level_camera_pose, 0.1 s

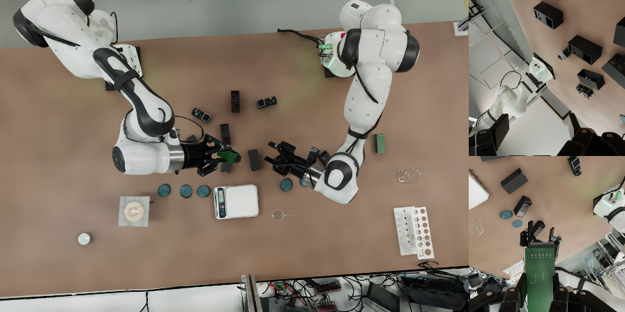R -27 1060 121, 77 63 11, 19 -39 90, 35. L 137 1271 158, -82 31 49, -11 74 -66, 74. Camera 1525, 0 99 11, 100 0 0
R493765280577563511519461590035 L534818290418531549489574434074

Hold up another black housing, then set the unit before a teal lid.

R498762275568573504512482598000 L532822289430545556479562424074
